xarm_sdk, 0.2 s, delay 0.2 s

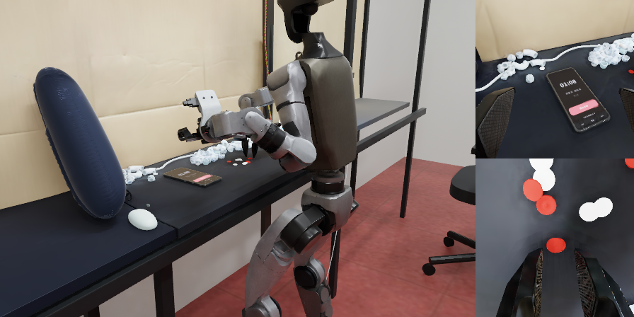R 256 -60 17, -1 0 -100, 98 19 -1, 23. L 162 280 170, 89 -35 -29, -36 -93 2, 82. Camera -557 996 404, 61 -74 -29, -77 -63 -1
right.set_servo_cartesian([256.4, -59.8, 16.7, -179.3, -0.1, 101.0])
right.set_gripper_position(237)
left.set_servo_cartesian([161.8, 279.7, 170.2, 175.7, -73.1, -17.2])
left.set_gripper_position(850)

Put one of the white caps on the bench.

right.set_servo_cartesian([241.0, -16.0, 35.9, -179.7, 0.1, 104.6])
right.set_gripper_position(251)
left.set_servo_cartesian([161.8, 279.7, 170.3, 175.9, -73.1, -17.3])
